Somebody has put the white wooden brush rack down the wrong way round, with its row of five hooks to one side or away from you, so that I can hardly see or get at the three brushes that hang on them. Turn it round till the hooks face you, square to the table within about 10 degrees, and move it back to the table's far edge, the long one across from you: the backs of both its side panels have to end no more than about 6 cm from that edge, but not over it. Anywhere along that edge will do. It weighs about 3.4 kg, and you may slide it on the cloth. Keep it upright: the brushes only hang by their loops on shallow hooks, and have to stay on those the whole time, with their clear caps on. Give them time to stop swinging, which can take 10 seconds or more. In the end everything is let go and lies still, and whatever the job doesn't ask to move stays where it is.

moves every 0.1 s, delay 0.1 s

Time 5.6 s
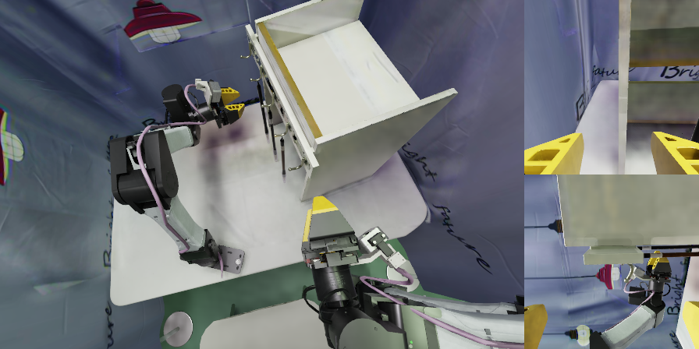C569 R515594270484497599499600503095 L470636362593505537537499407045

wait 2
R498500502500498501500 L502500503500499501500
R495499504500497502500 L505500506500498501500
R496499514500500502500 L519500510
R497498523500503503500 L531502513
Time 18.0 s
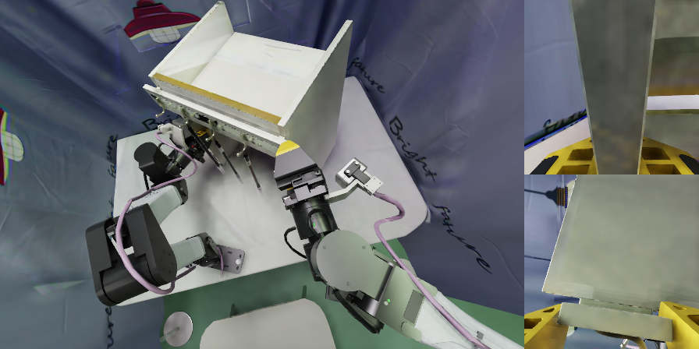C569 R505583292472497596519598509062 L445636339552509585585486450011

R530523521492506519500 L492500501506478511500
R529523522492505519500 L492500502506478512500
R529523523491506519500 L492501502506477512500
R528523524491505519500 L492501502505477512500
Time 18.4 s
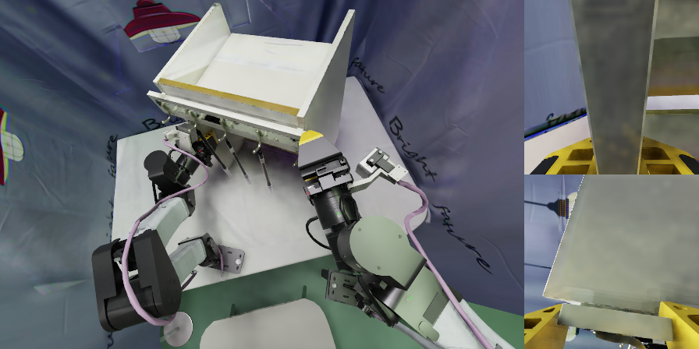C569 R512582295472496596518598509062 L448636336544509589590486458011

R527524524491505519500 L491501502505477513500
R526524525491504519500 L490501502505477513500
R525524525491504519500 L490502502505476514500
R525524526491503519500 L489502502505476514500
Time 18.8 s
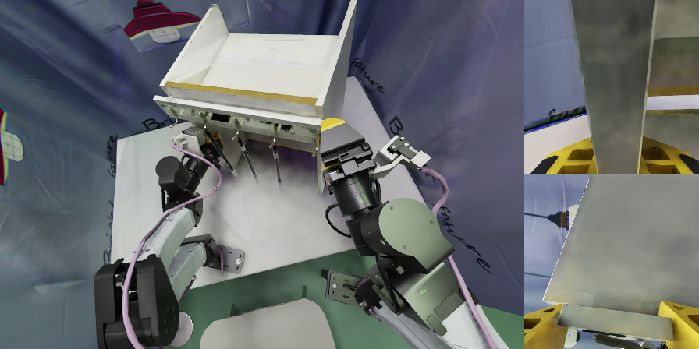C569 R520582300473495596517598510062 L452636334535509593593485467011

R525524528491503519500 L490501502505475514500
R525524529492503519500 L490500502505475515500
R517523525492503519500 L485500503505478514500
R514522524492503519500 L485500503504479514500
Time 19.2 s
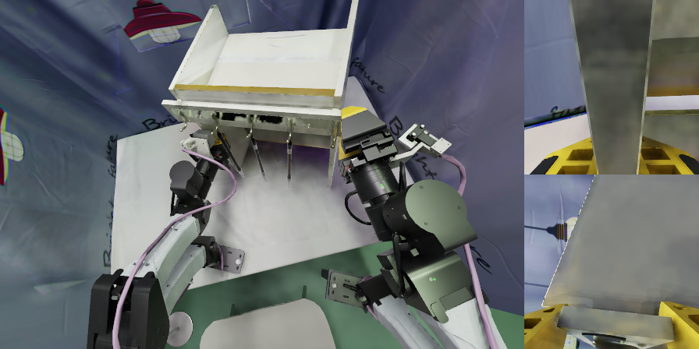C569 R529582305473496596516598509062 L457636332525509596596486476011

R513522523492503518500 L485500503504480514500
R515522524492503518500 L486500502504480514500
R512522522492503518500 L485500502504482514500
R510522520492503518500 L485500502504483514500
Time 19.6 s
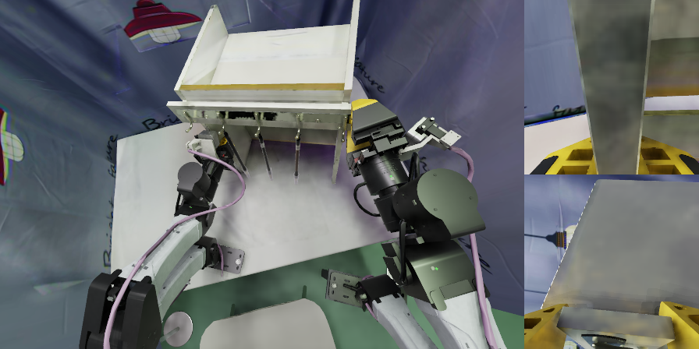C569 R533582308474496597516598509062 L459636332521509597597487481011

R509522520492503518500 L486500502504485514500
R510522520492504518500 L487500502504485514500
R511522520492504517500 L488500502504486513500
R510522519492504517500 L488500502504487513500
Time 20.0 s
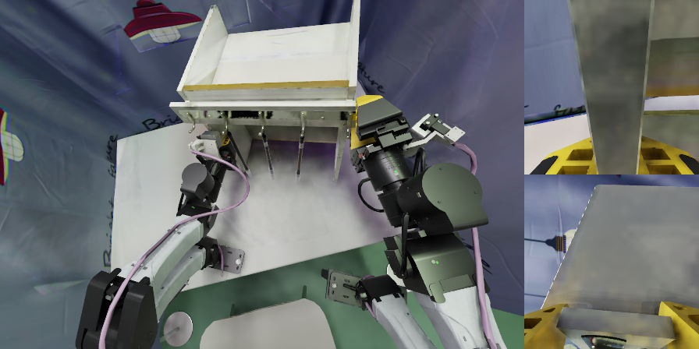C569 R534583310475495597515598509062 L460636332518509598598487483011

R509522518492504517500 L489500502504488513500
R510522518492504517500 L491500502503490513500
R509522517492504517500 L491500502503490513500
R508522516492504517500 L490500502503490513500
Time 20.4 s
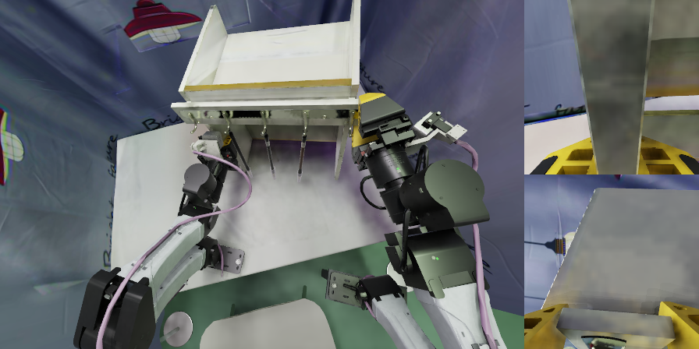C569 R536583311475495597515599508062 L461636332517509598598487485011

R507521515492504517500 L490500502503491513500
R507521515492504517500 L489500502503491513500
R507522515492504517500 L489500502503491513500
R507521515492504517500 L489500502503491513500
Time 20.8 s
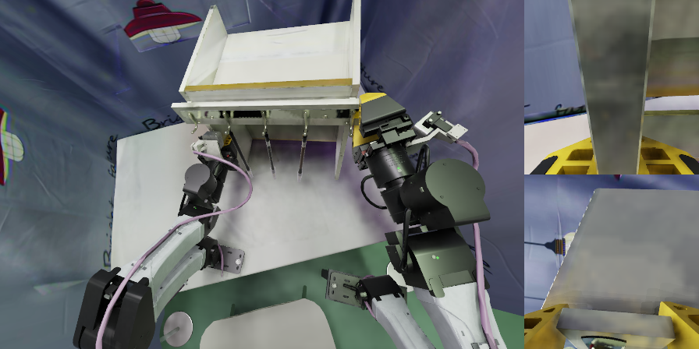C569 R536583311476496597514599508062 L461636332516509598598488485011

R506521513492504516500 L490500502503491513500
R504518509493503515500 L491500502503492512500
R502513503494501514500 L492500502502494511500
R498508500496499512500 L492500501502495509500
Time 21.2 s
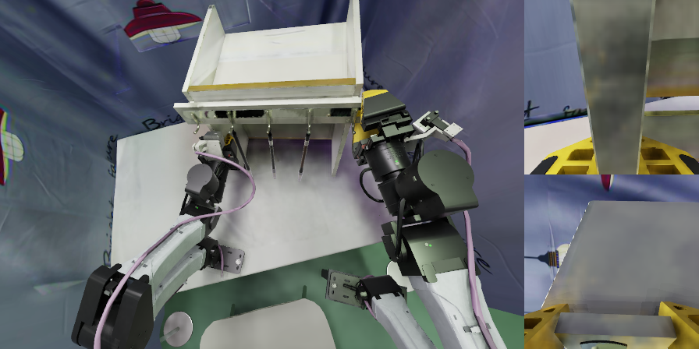C569 R539587315481498598510599504062 L460636332512508599599492489011

R495503498497498511500 L492500501501496507500
R494502497498497510500 L493500501501496506500
R494500497498497510500 L494500501501497505500
R495499497499497509500 L495501501501497504500
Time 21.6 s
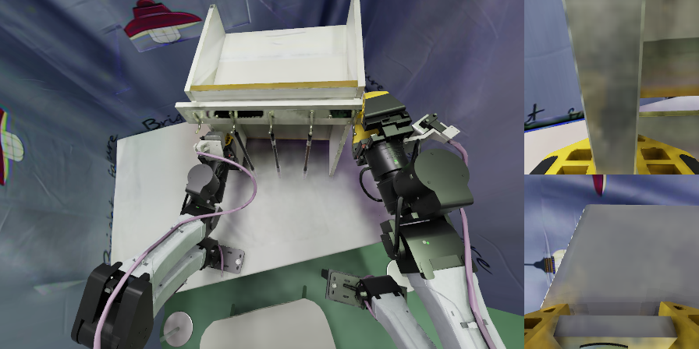C569 R540589316483500599508600501062 L459636332510507599599496490011

R494496497500497508500 L496501500500498502500
R494495496501496507500 L496501500
R493494496501496507500 L496501500
R493493496501496507500 L497501500
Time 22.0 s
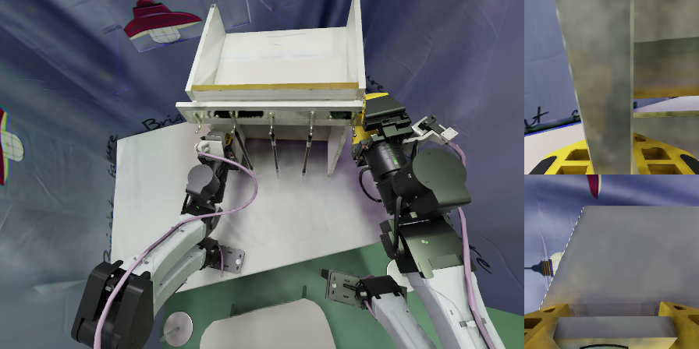C569 R540590316484502599507600500062 L459636332509507599600499491012

R494492496501497506500 L497501500
R494492496502497506500 L498501500
R494491496502497505500 L498501500
R494490496503497505500
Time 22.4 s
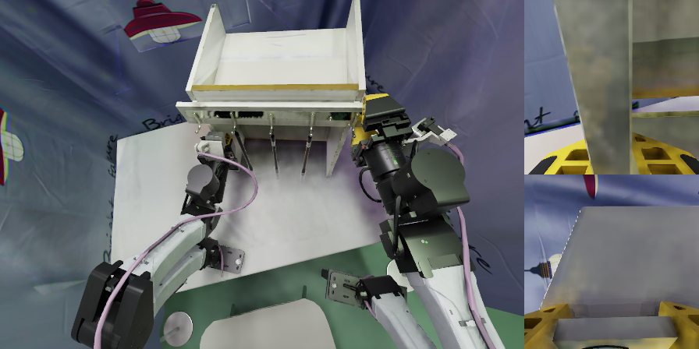C569 R540591316484503599505600498062 L459636332509507599600500491012

R494489496503497504500
R495489497503497503500
R495488497504497502500
R495488497504497502500
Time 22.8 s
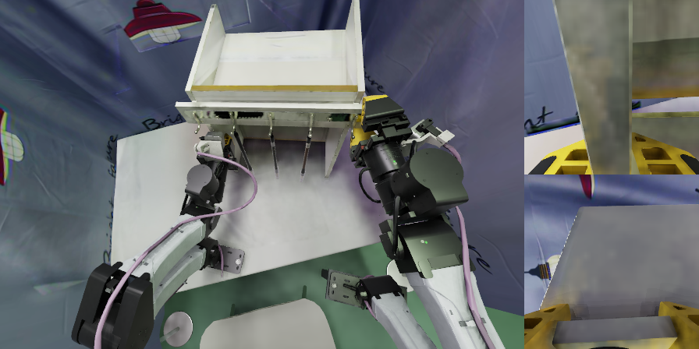C569 R540592316484504599503600496062 L458636332508507599600501492012

R496488497504497502500
R496487497504497502500
R496488497504497502500
R496487497505497502500
R496487498505497502500 L501501500500499499500
R497487500505497501500 L501500500500498499500
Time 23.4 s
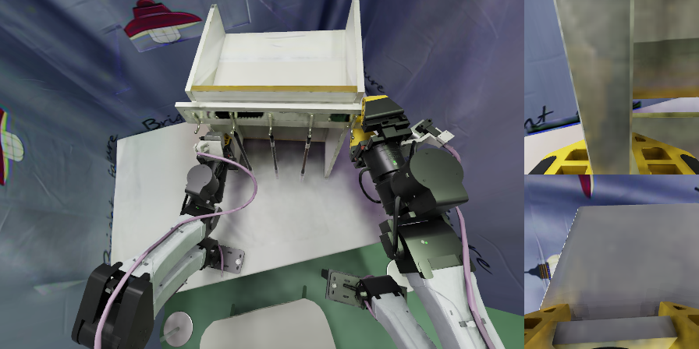C569 R540592316483504598502600496062 L458636332507507599600500493012

R498487501505496501500 L500500500500496499500
R501486505505496501500 L501499499500494500500
R504486508506495501500 L502498499501493500500
R508485514506496501500 L504497499501491500500
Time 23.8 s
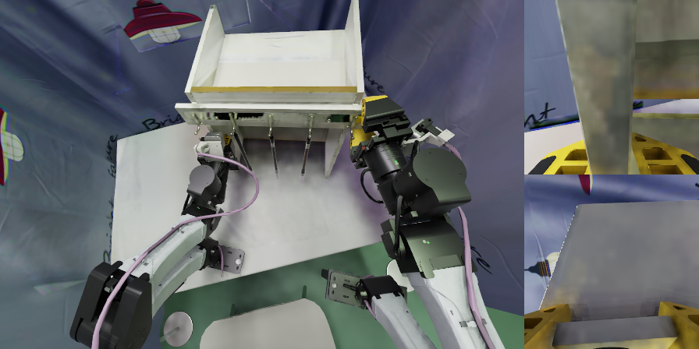C569 R540592316481504598502600496062 L458636332504507600600499496012

R510484518507496501500 L505497499501490500504
R513483523507497501500 L507496500501488500500
R515482527507498501500 L509495500502488500500
R517481530507498501500 L512496500502488499500
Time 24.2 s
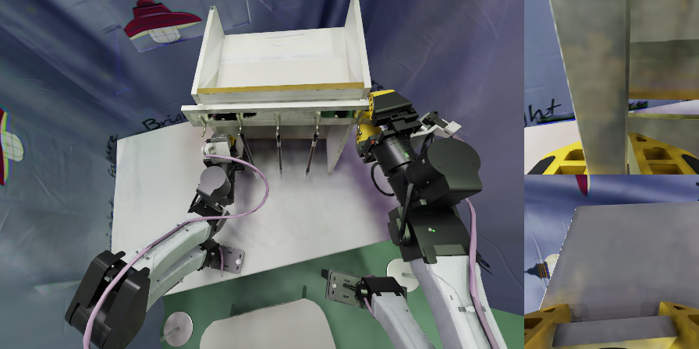C569 R544593320477505597501600495062 L461636331495507600600500505013

R518481532508498500500 L514495500502488499500
R519480533508498500500 L517496500501488499500
R519479533509499500500 L519496501501489498500
R519479534509499500500 L520496502501489498500
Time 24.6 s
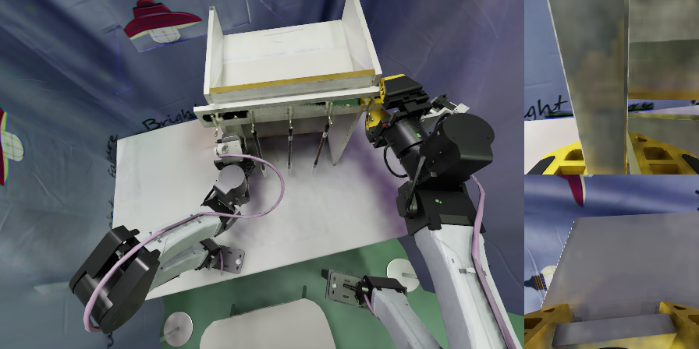C569 R550595329475507597500600493062 L465636331483507598599501517013

R519479534509500500500 L521497502501490499500
R514479526509500500500 L517497502501493499500
R514480523509502500500 L518497503500495499500
R514481520508502500500 L519497503
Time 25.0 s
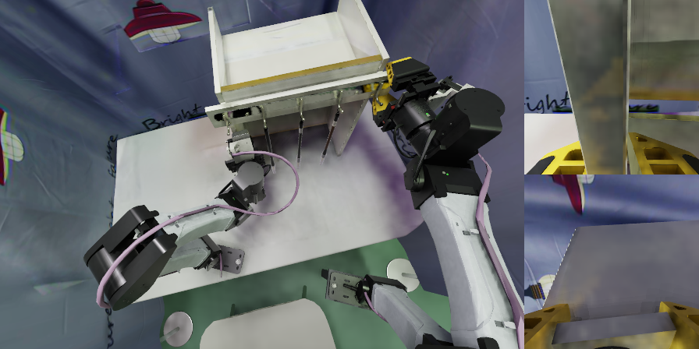C569 R554595337472507596500600493062 L469636331473506596596500527014

R515481522508503500500 L521497504500498499500
R515482520508503501500 L522497505
R515482518508504501500 L521497505
R514483515508505501500 L522497505500503500500
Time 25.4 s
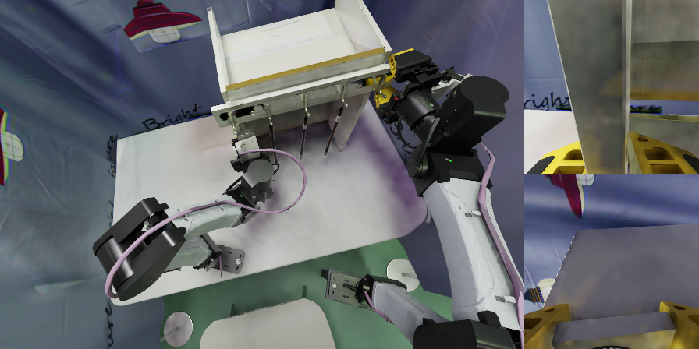C569 R556595342470507595501600493062 L471636331467506594594500533014

R513483512508505501500 L520497505500504500500
R513483511507506501500 L521497506500506499500
R514483510507507501500 L523497506499508499504
R512484507507508501500 L520497507499509499500
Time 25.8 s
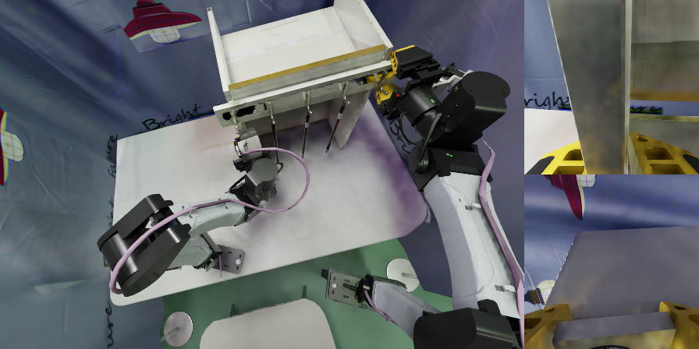C569 R557595344470506595501600494062 L472636332465506594594500535014

R510484504507509501500 L517497509499510499500
R510483504507509501500 L518497508499510500500
R510484504507509501500 L520497508499510500500
R511484504507508501500 L520497507499510499500
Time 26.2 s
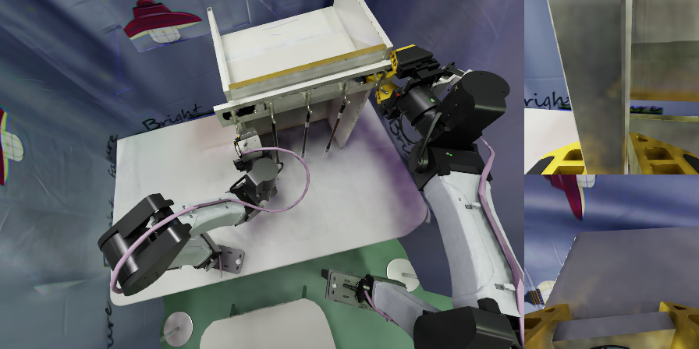C569 R557595344470506595501600494062 L472636332465506594594500535014

R511484504507508501500 L520497507499510500500
R511484504507508501500 L520497507499510500500
R510484503507508501500 L520497507499510499500
R510484503507508501500 L519497507499510499500
R510484503507507501500 L519497507499510499500
R509484502507506501500 L519497506500510500500
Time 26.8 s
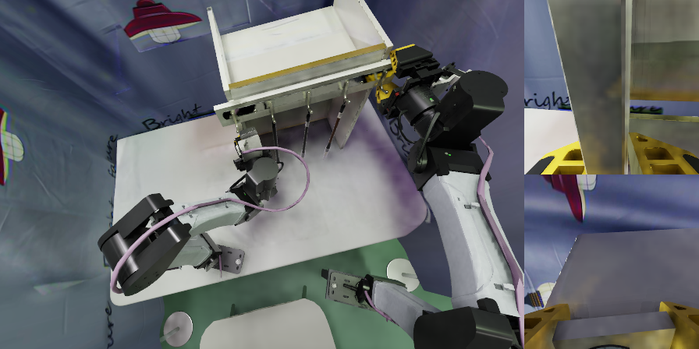C569 R557595344472506596501600494062 L472636332465506594594500535014

R508484502507505501500 L519497506500510500500
R508484501507504501500 L516497505500509500500
R506484501507503501500 L515497504500508500500
R505484500507502501500 L513497503500508499500
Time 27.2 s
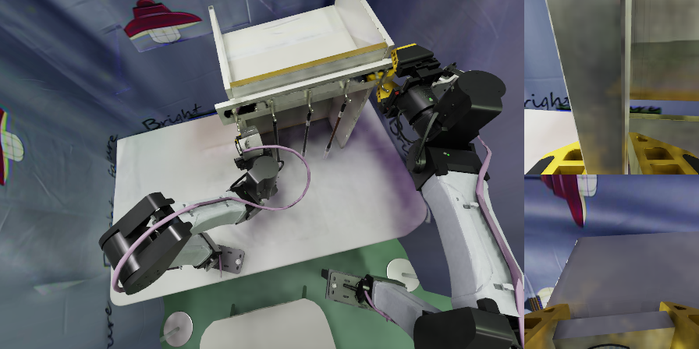C569 R558595345475506597501600494062 L473636333466506594594501534014

R504484500507501501500 L512498503500507499500
R503484500507500501500 L510498502500506499500
R501484499507500501500 L509498502500505499500
R500484499507499501500 L508498501501504499500
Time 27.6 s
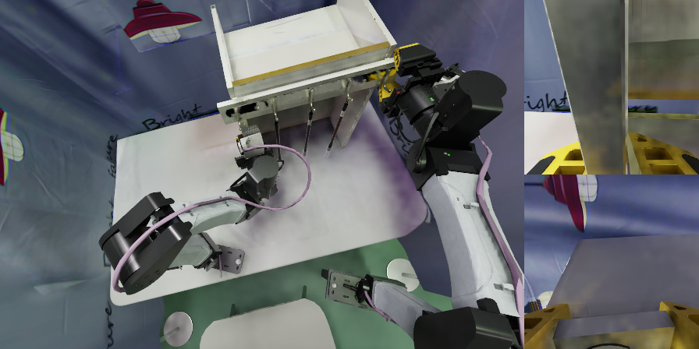C569 R559595345477506597501600494062 L474636333468507595595502531013

R499484499507499500500 L507498501501504498500
R499484500507499500500 L506498500501503498500
R498484500507499500500 L505498500501503498500
R498484500507499500500 L505498500501502498500
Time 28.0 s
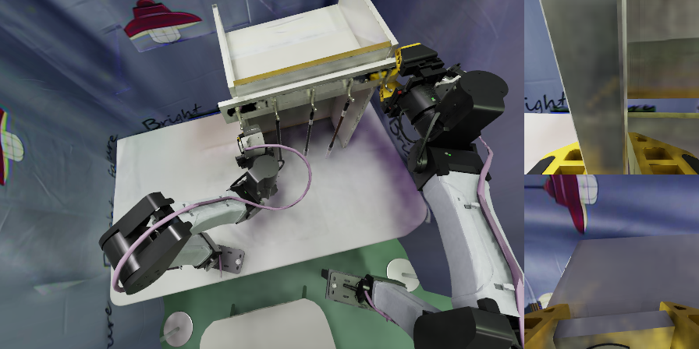C569 R560595345478506597501600494062 L475636334470507595595503530013

R498484500507499500500 L504498500501502498500
R498484500507499500500 L504498500501502498500
R498484500507499500500 L504498500501502498500
R498484500507499500500 L504498500501502498500
R498484500507499500500 L504498500501502498500
R498484500507499500500 L504498500501502498500
R498485500507499500500 L504498500501502498500
R498485500507499500500 L504498500501502498500
R498484500507499500500 L504498500501502498500
R499490500507499500500 L504499500501502498500
R500497500507499500500 L504500500501502498500
R501502500507499500500 L504501500501502498500
R501508501507499500500 L504501500501502498500
R501513501506499499500 L503502500501502497500
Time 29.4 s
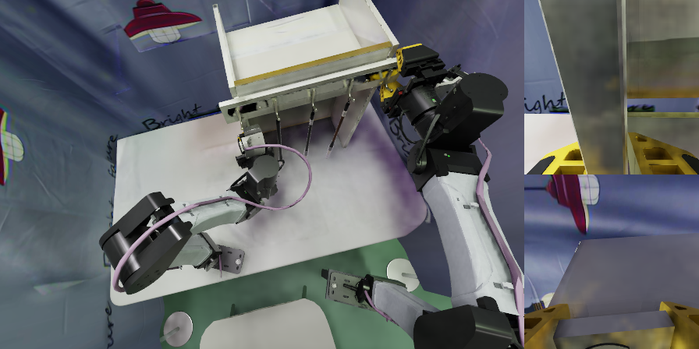C569 R560595345478504597498600496062 L475636334470507595595503530013

R501518502504500497500 L503503500501501497500
R501521502503500495500 L503503499501501497500
R502525503501500494500 L503503499501501497500
R501526503500500494500 L503504499501501497500
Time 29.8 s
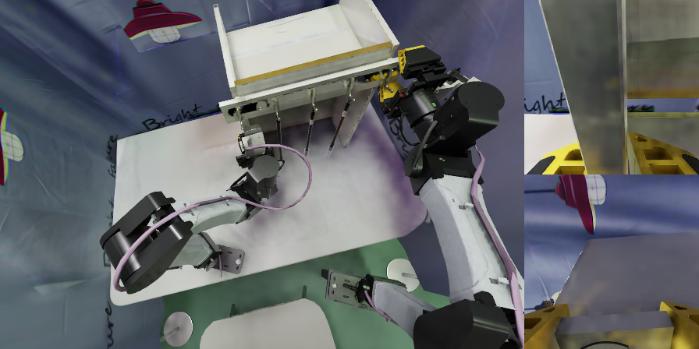C569 R560594344477499597495600500063 L475636334470507595596503529013

R501527504499500493500 L502504499
R501527504498500493533 L502504499501501497531
R501527504498500493533 L502504499501501498531
R500532505496500489520 L498508497499499499520
